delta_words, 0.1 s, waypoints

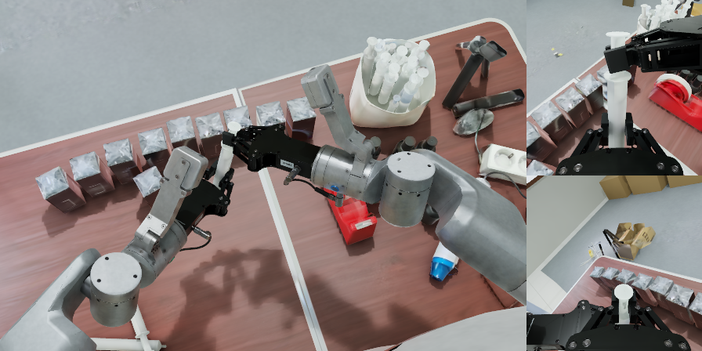R -43 729 313, -88 24 41, 47 48 74, 10. L -66 794 279, 45 47 76, 86 0 -51, 18. Camera 1012, 0 94 33, 100 0 0

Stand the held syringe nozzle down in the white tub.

R up 1 tipaway 0 close 9 L right 0 tipaway 0 open 10
